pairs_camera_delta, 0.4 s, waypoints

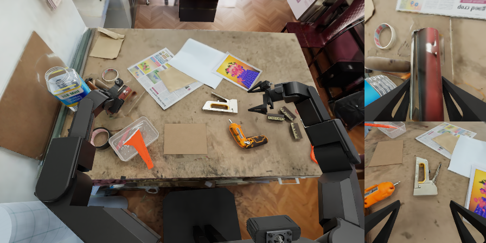R 324 -100 790, -79 15 60, 13 -91 39, 99. L -316 -97 794, -1 -10 99, 84 55 7, 54. Base. Camera 765, 4 -39 -92

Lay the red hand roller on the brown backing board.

R: position x=+0 y=+0 z=+1 rotation rx=+0.1 ry=+0.0 rz=+0.1 grip=+1 | L: position x=+34 y=+6 z=-32 rotation rx=+3.3 ry=+1.0 rz=-0.2 grip=-42 | base forward=-1 left=+0 turn_left=+0.0
